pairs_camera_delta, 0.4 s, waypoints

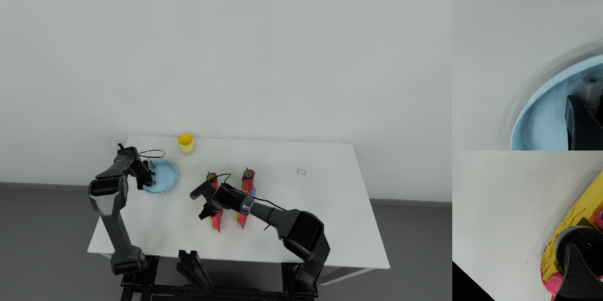R -55 225 941, -20 38 91, 73 -56 39, 20. L -362 151 1123, 13 61 78, -4 -78 62, 14. Camera 1023, -1 -57 -82

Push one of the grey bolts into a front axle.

R: position x=-1 y=+3 z=+3 rotation rx=+0.2 ry=+0.1 rz=+0.2 grip=-12 | L: rotation rx=+0.0 ry=-0.1 rz=-0.1 grip=-10
